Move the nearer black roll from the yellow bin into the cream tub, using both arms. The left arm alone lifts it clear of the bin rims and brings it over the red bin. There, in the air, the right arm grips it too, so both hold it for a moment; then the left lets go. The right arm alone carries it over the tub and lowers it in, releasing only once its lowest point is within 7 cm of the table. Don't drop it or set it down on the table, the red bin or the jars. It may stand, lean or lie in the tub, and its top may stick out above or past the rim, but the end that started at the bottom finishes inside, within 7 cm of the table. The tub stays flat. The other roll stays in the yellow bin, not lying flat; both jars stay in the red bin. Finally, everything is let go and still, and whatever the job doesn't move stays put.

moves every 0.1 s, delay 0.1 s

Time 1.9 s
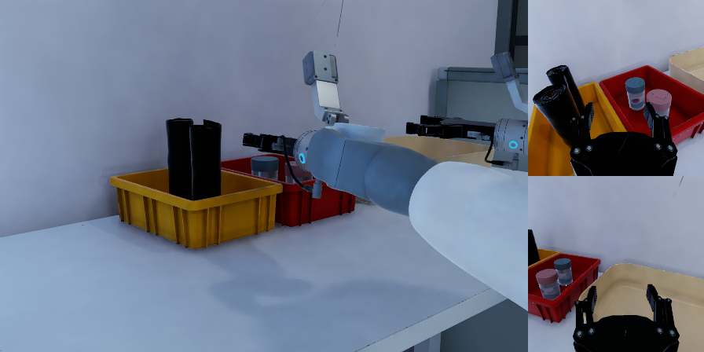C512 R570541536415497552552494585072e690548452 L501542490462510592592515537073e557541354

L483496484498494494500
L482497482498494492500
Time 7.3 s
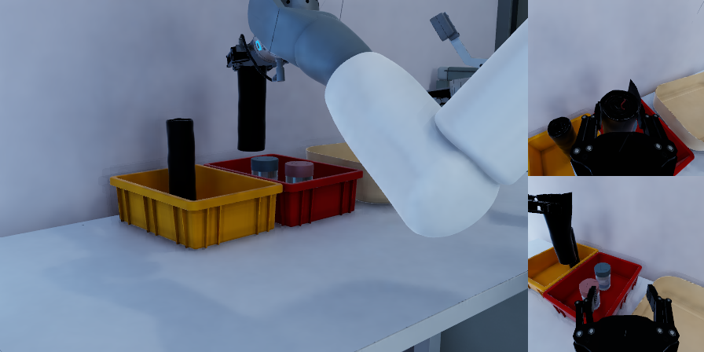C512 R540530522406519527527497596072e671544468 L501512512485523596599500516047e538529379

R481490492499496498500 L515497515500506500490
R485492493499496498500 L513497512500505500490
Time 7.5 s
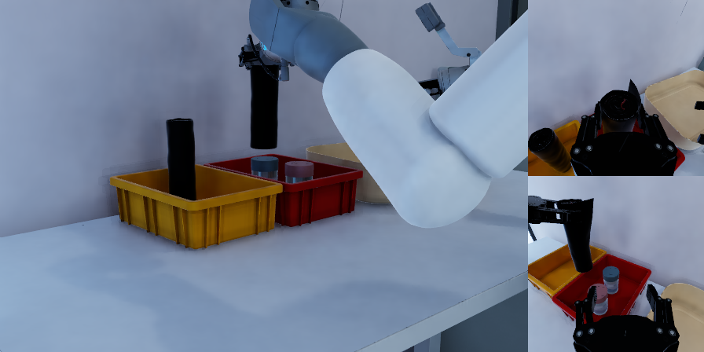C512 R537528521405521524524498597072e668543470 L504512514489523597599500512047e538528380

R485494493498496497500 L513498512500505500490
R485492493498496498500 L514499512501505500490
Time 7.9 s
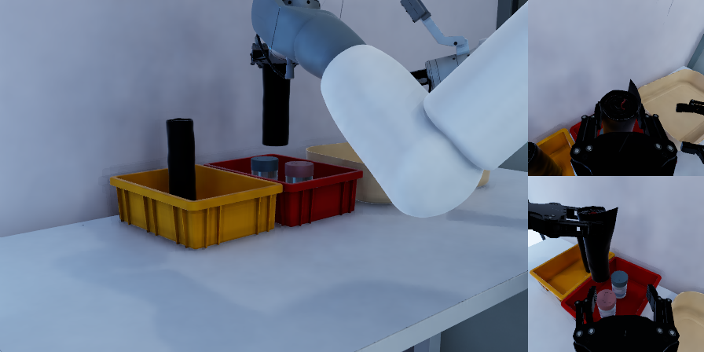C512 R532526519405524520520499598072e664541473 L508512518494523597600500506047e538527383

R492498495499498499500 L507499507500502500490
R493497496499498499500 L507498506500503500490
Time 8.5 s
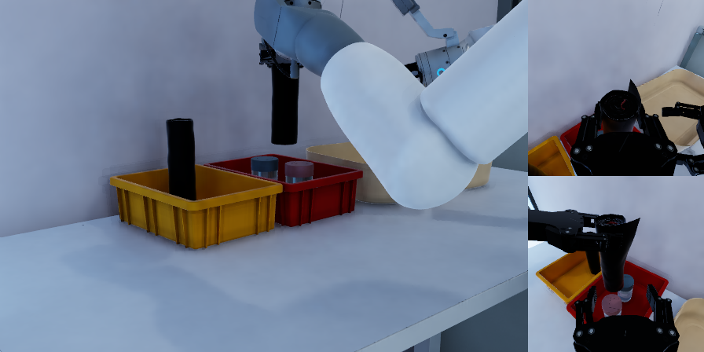C512 R528524517405527516516500599072e660539475 L512512522498523597600500502047e538526385

L502499502
hold
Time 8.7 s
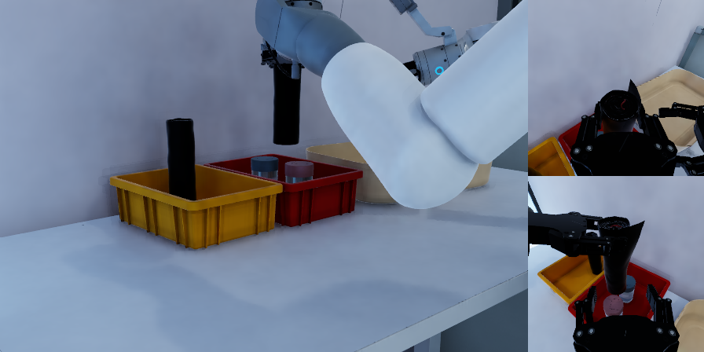C512 R528524517405527516516500599072e659539475 L512512522498523597600500502047e538526385

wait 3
R484500502
R472500503
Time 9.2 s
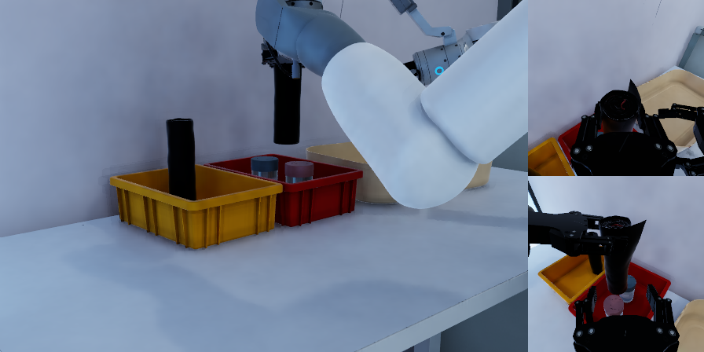C512 R526525517405527515516501599072e657538476 L512512522498522597600500502047e538526386

R475498502
R480498503
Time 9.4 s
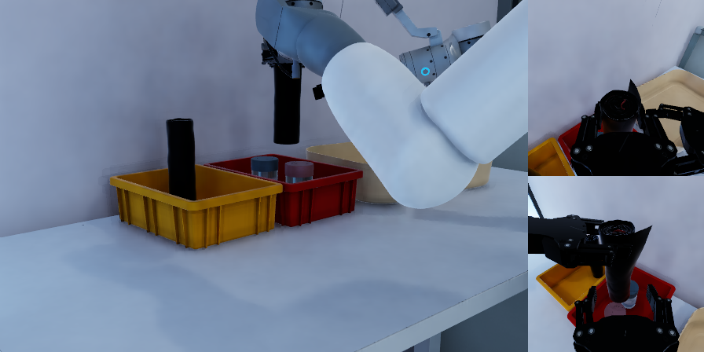C512 R520525517405527515516501599072e652537476 L512512522498522597600500502047e538526386

R481499504
R482499503
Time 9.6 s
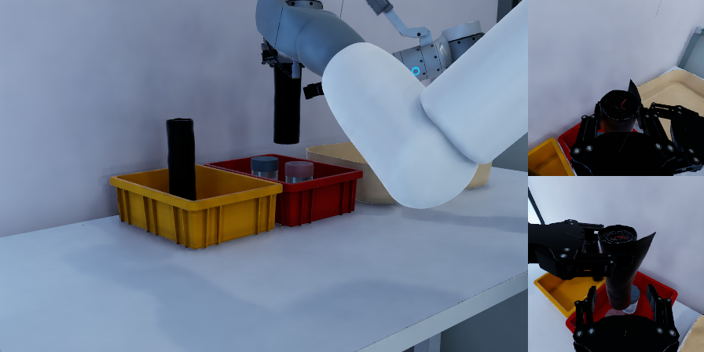C512 R516525517405527515516501599072e649535477 L512512522498522597600500502047e538526386

R485499503
R488499502e494491508
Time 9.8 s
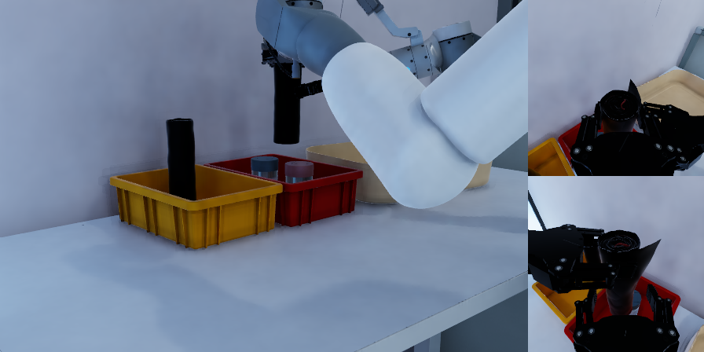C512 R514525518405527515516501599072e647534477 L512512522498522597600500502047e538526386

R490499502e497492509
R493499503
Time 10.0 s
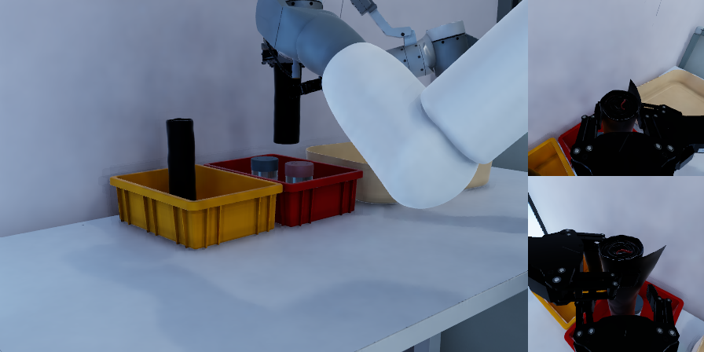C512 R511525518405527515516501599072e646532479 L512512522498522597600500502047e538526386

R493499503
R492499502
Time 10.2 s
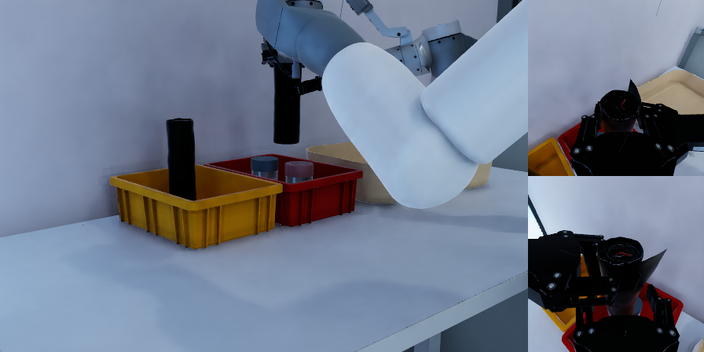C512 R510525518405527515516501599072e645532479 L512512522498522597600500502047e538526386

R492499501
R495499501
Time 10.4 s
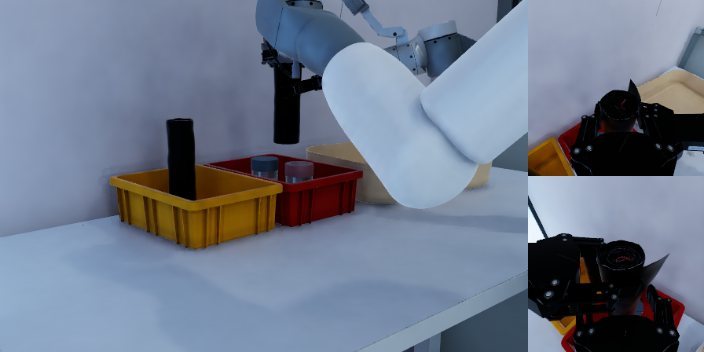C512 R508525518405527515516501599072e644531479 L512512522498522597600500502047e538526386

R498499501e502496506
Re504497506
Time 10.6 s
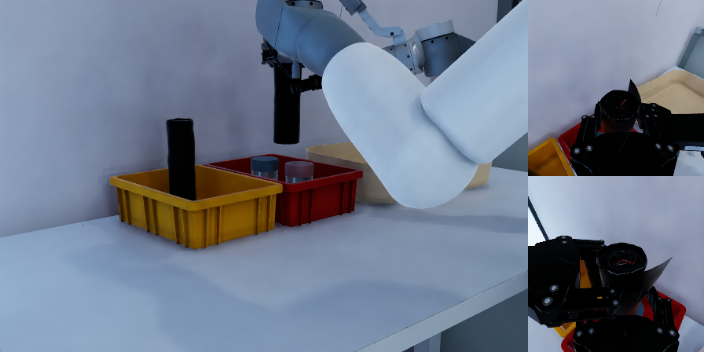C512 R508524518405527514515501599072e644530480 L512512522498522597600500502047e538526386

R501500503
R501500502
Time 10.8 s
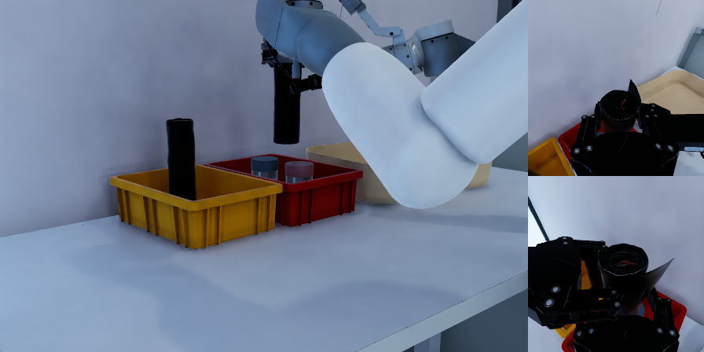C512 R508524518405527515515501599072e644530481 L512512522498522597600500502047e538526386

R501500502
R500500501501501500460
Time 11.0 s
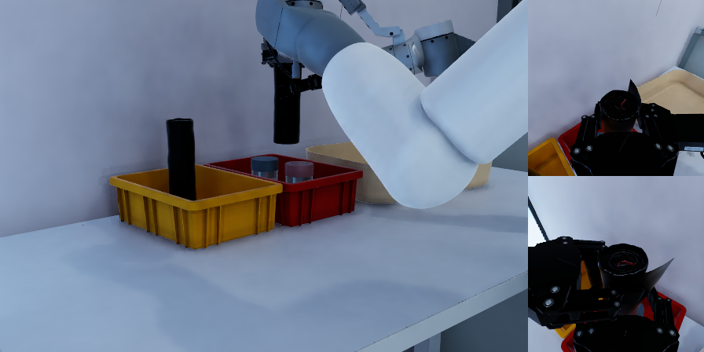C512 R508524518405527515515501599072e644530481 L512512522498522597600500502047e538526386

R500500501501501500460
R500500500500500500460
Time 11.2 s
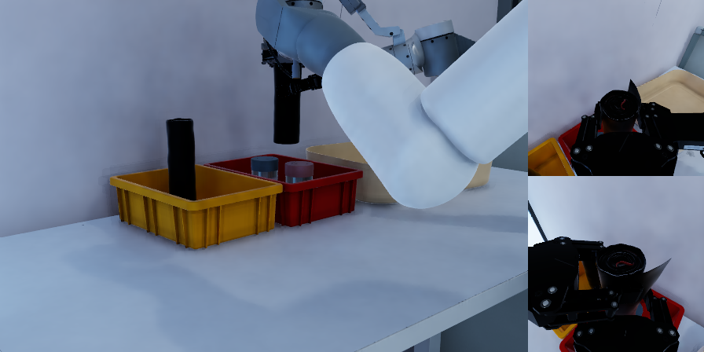C512 R508524519405527516517500599051e644530481 L512512522498522597600500502047e538526386

R500500499500499500460
R500500499500500500460
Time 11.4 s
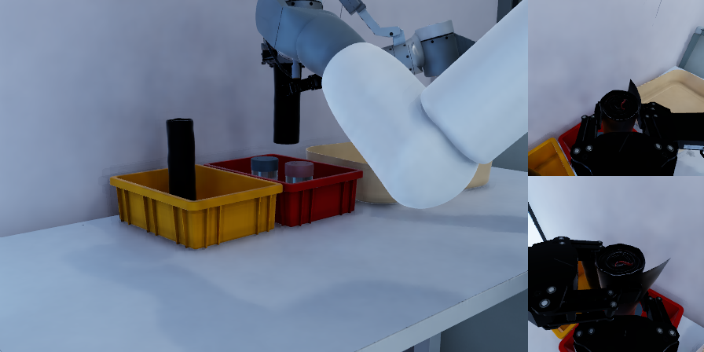C512 R508524519405527516516500599050e644530481 L512512522498522597600500502047e538526386

R500500499500500500460
hold
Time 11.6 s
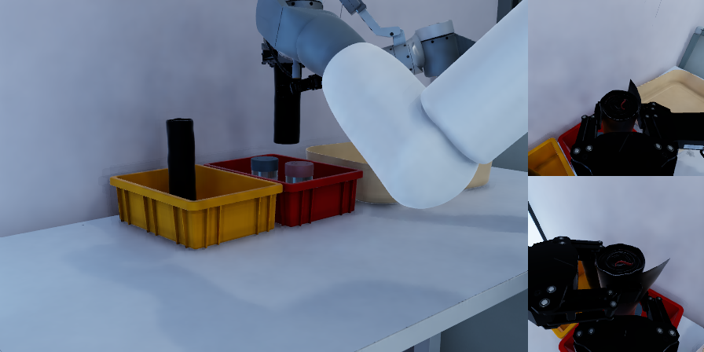C512 R508524519405527516516500599050e644530481 L512512522498522597600500502047e538526386

hold
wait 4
L500500500500501500527
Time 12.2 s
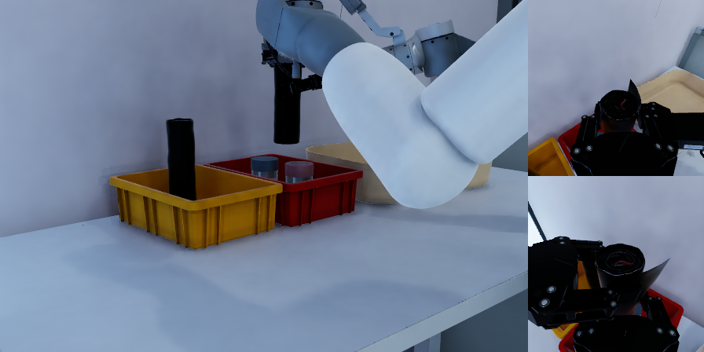C512 R508524519405527516516500599050e644530481 L512512522499522597600500502048e538526386

L500500500500501500527
L500501500499500500523
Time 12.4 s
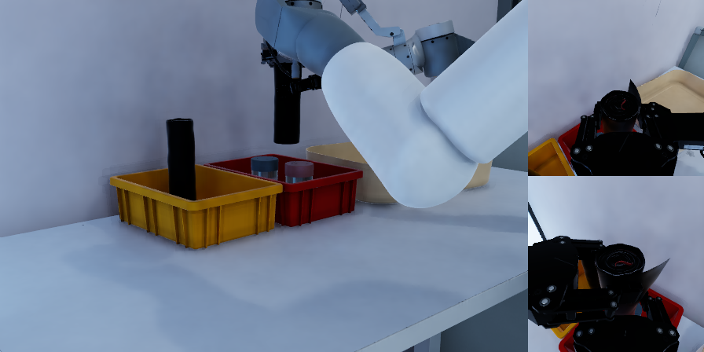C512 R508525518405527516516500599050e644530481 L512511522499522598600500501069e537526386

R500498501 L501502499499500500506
R500498501
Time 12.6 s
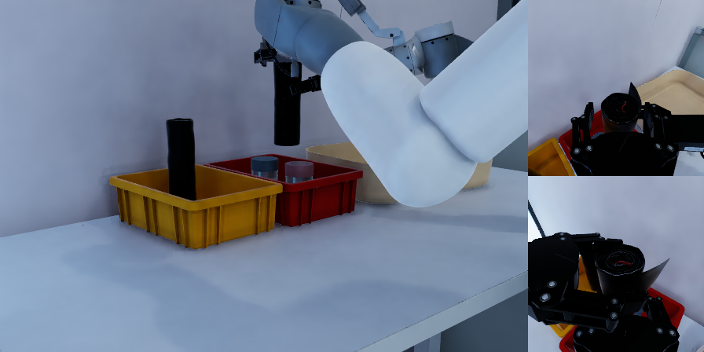C512 R508525518405527516516500599050e644530481 L512511522499523597600500501072e537526386

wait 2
L500499490
L500496479
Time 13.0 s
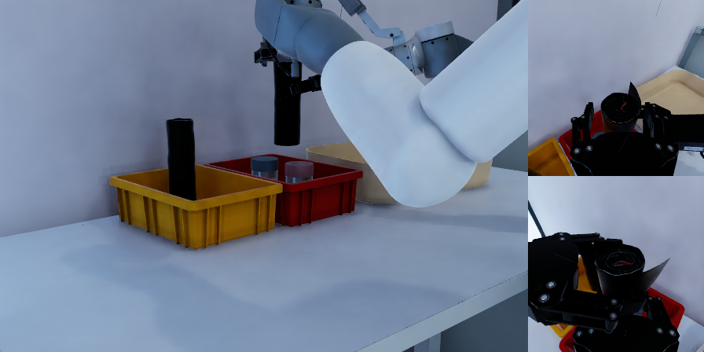C512 R508525518405527516516500599050e644530481 L512511519499522597600500501072e537526383

L499494469
L500494465
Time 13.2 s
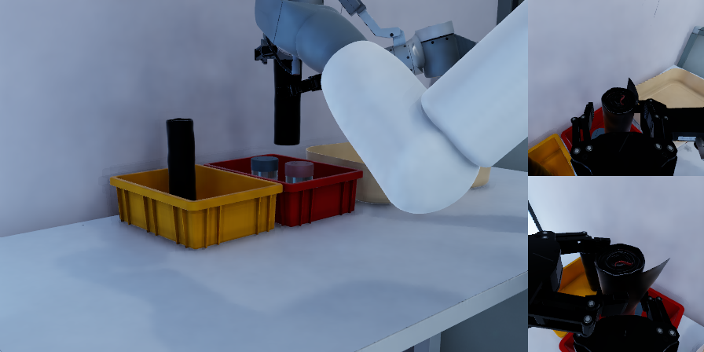C512 R508525519405527516516500599050e644530481 L512509513499522597600500501072e537527378

L500496471
R509500507500502500490e510500506 L500496471
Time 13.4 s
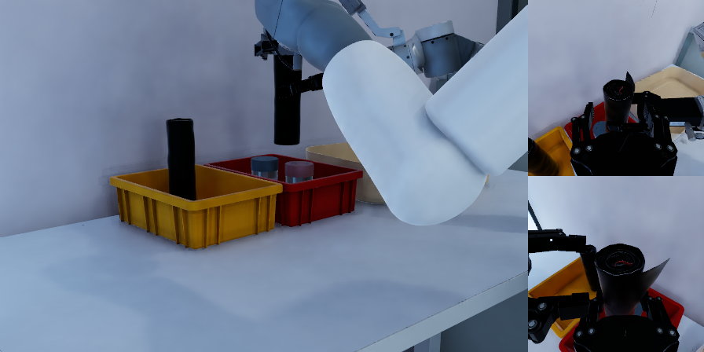C512 R508525519405527516516500599050e645530481 L512508509498522597600500501072e537528375

R518500514500505500490e516503506 L500495467
R518502515501506500490 L499495471
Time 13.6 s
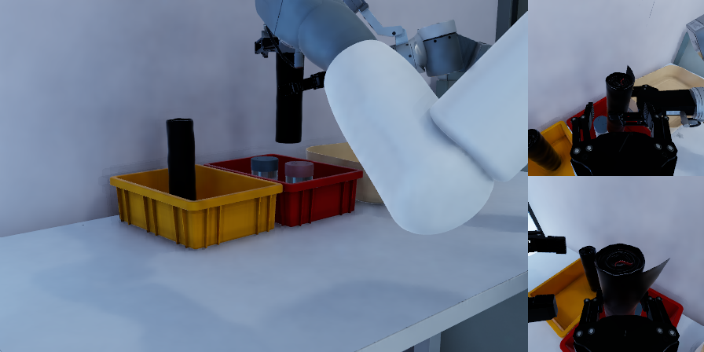C512 R511524522405527519520500598050e647530482 L512506503499522598600500501072e537528370

R521503515500506500490 L500500485
R527503520499507500490 L501501496
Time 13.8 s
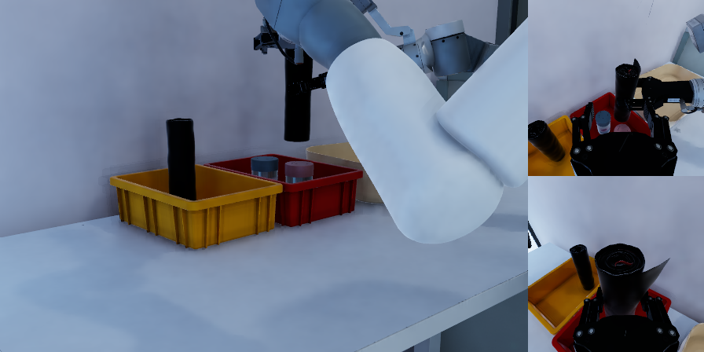C512 R516524525406526523524500597050e651532482 L512506499498522597600500502072e537529367

R530503524500508499490
R529503523500509499490
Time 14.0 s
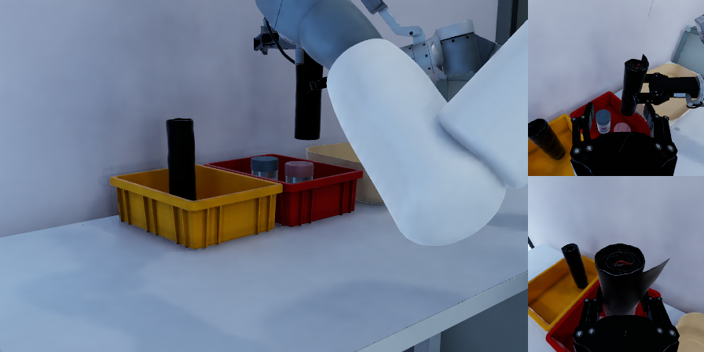C512 R521524529408527528529500596050e653533482 L512506499498523597600500502072e537529367

R529502522500509500490
R530503522500508500490
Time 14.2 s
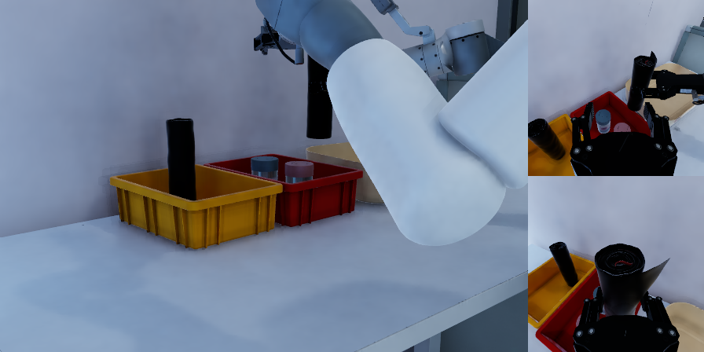C512 R528524534410526535536500593050e658535481 L512506499498523597600500502072e537529367

R530504522500508499490
R530503523499509499490
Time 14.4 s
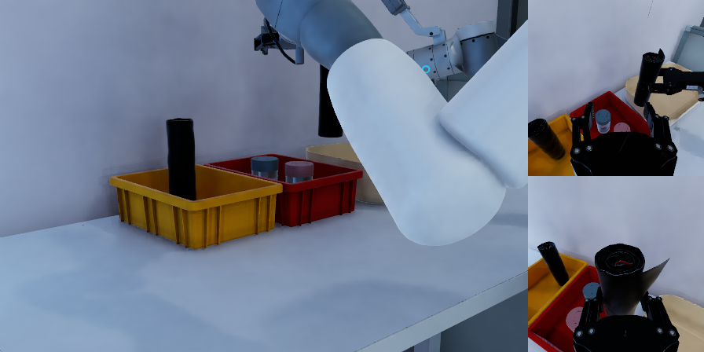C512 R534524539412527540541500591050e661536480 L512506499499523597600500501072e537529367

R529502522499508500490
R529504522500508500490
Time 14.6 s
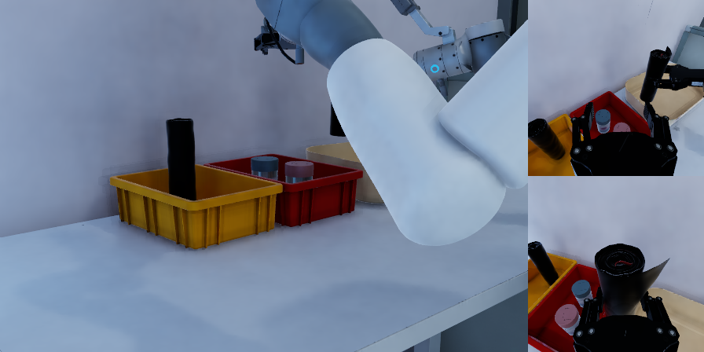C512 R539524543414527544546500589050e663537480 L512506499499523597600500501072e537529367

R530506523500509500490
R529507521500508499490
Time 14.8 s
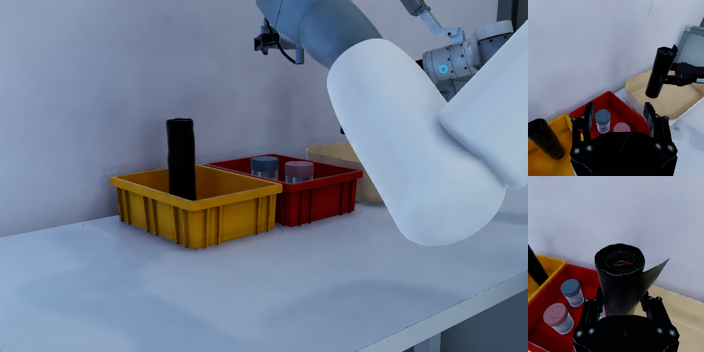C512 R544524547417526548550500586050e665538479 L512506499499523597600500501072e537529367

R528512521500508499490
R528517521500509500490
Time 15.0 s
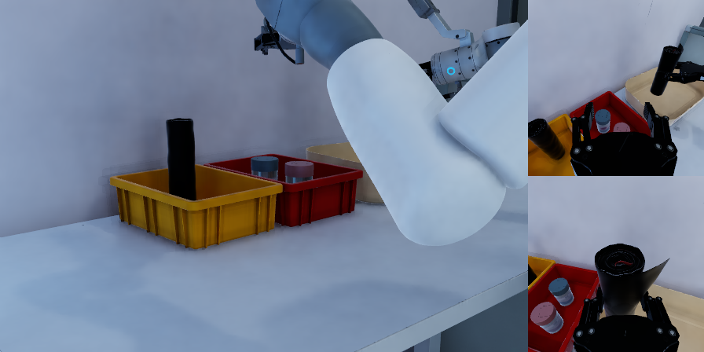C512 R550526552420526554556500583050e669539478 L512506499499523597600500501072e537529367

R527520519500509500490
R522525516500507499490
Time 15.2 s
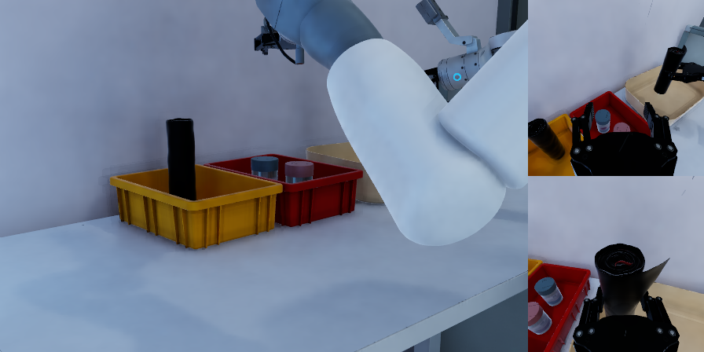C512 R555530556423526559561500579050e671540476 L512506499499523597600500501072e537529367

R519530514500506499490
R518534513499506499490
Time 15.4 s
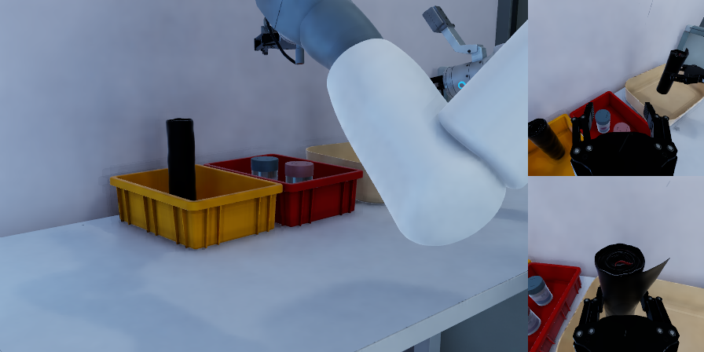C512 R558533558425525561563500578050e672541474 L512506499499523597600500501072e537529367

R513535509499504499490
R507531505
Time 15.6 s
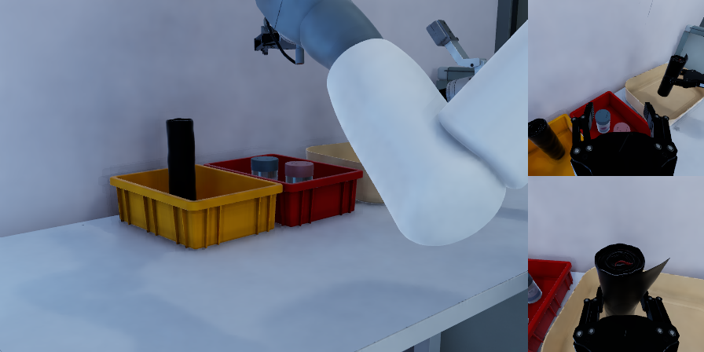C512 R561541560427526563566501575050e674542473 L512506499499523597600500501072e537529367

R504527502
R503523500
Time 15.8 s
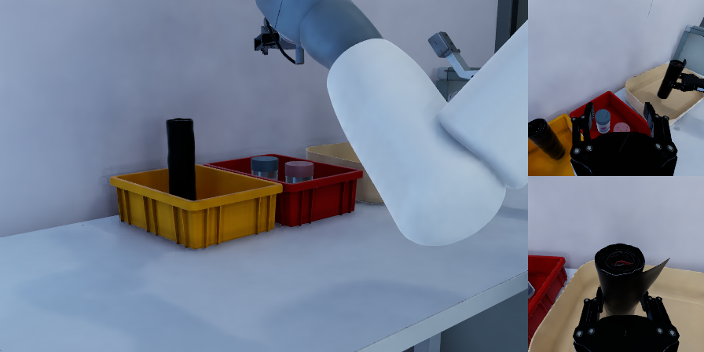C512 R561544561427526563566501575050e675543472 L512506499499523597600500501072e537529367

R503519500
R502516500
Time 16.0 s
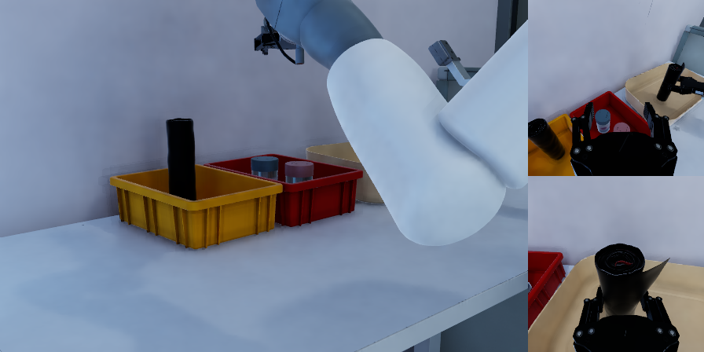C512 R562547561427526563566501575050e675543471 L512506499499523597600500501072e537529367

R502511500
R501510500
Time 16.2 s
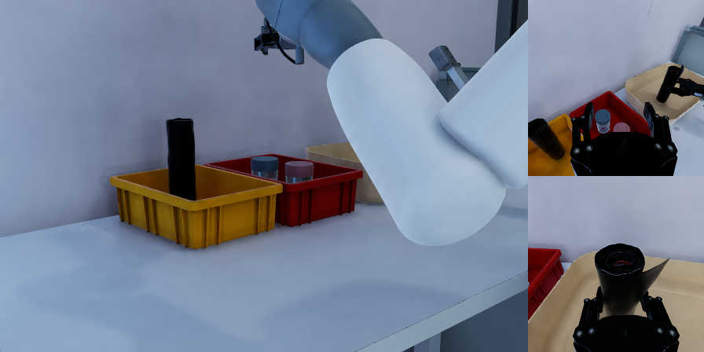C512 R562549561427526564566501575050e675543471 L512506499499523597600500501072e537529367

R500510500
R500512499
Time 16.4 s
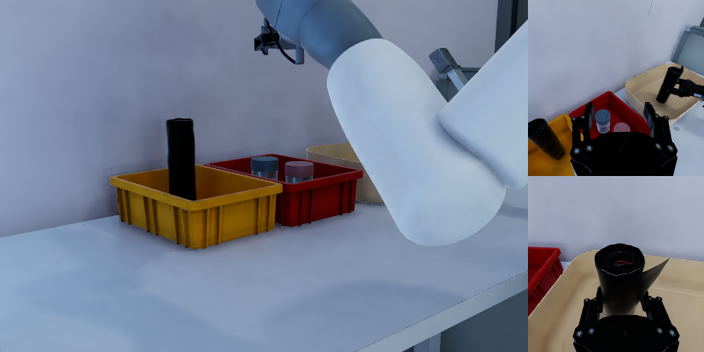C512 R562550561427526564566501575050e675543471 L512506499499523597600500501072e537529367

R500512499
R500511498
